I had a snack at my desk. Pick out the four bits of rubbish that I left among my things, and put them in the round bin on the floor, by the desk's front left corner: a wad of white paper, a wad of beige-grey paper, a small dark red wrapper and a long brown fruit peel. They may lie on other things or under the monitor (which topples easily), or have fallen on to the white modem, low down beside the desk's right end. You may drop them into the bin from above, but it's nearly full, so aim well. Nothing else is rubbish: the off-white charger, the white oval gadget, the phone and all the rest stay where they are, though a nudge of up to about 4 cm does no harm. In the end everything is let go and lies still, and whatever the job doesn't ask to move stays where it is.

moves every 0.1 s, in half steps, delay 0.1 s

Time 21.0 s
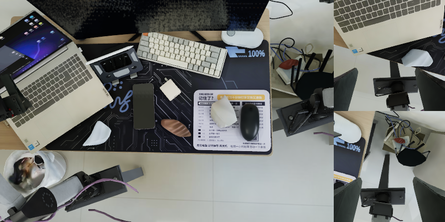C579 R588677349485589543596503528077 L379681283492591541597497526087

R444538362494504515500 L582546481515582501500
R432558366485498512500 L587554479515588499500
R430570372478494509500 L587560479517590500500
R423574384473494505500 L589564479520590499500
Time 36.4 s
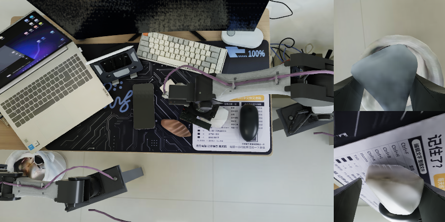C579 R512743282494599486541515590077 L255830226425566505512507599060

R497504484490504498500 L507516488499492497500
R498504482490504498500 L507516488499492497500
R497502484489504500500 L507516488499492497500
R497502484489504500500 L506514489498492499500
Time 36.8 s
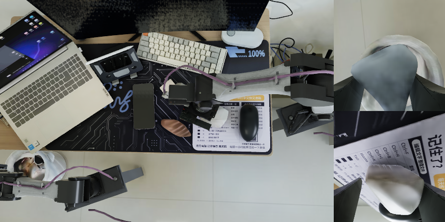C579 R512743282494599486541515590077 L255831226425566504512507599060

R497502484489504500500 L505512493
R499502485490504498500 L503506497
R497502484490504498500
R499504487492502499500
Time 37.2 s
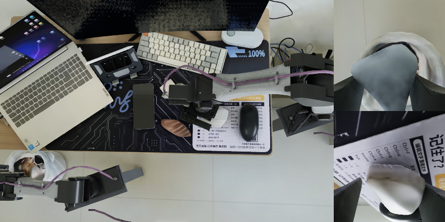C579 R512743281494599485540516590077 L256833225426567502509508599060

R498504489492502499500
R498504489494504500500
R498504489494504500500
R500504489494504500500
R500504489494502500500
